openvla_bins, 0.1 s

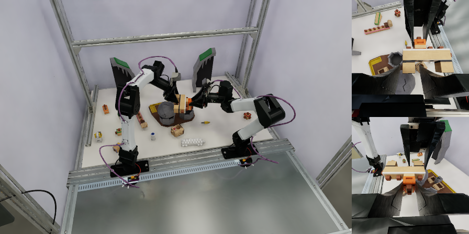R 85 -85 1228, -100 -5 4, 6 -68 73, 31. L 10 -110 1253, 87 42 27, -8 65 -75, 54. Camera 999, 0 -73 -69

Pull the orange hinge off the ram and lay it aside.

128 128 128 128 128 128 0 128 128 128 128 128 128 162
